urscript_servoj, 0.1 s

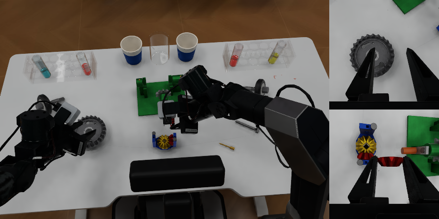R joints 40 113 -83 27 16 -50, 307 -22 117, 18 54 -82, 98 0 21, 35. L joints -12 79 -33 -6 -18 15, 287 223 139, 63 -43 -64, -57 -82 0, 42. Camera -31 16 819, 47 -2 -88, -7 -100 -1
servoj([0.6996, 1.9700, -1.4497, 0.4797, 0.2774, -0.8721]) # right
rq_move(160) # right
servoj([-0.2068, 1.3742, -0.5721, -0.1099, -0.3097, 0.2555]) # left
rq_move(141) # left

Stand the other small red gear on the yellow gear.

servoj([0.7176, 1.9925, -1.4172, 0.4247, 0.4145, -0.7306]) # right
rq_move(255) # right
rq_move(145) # left
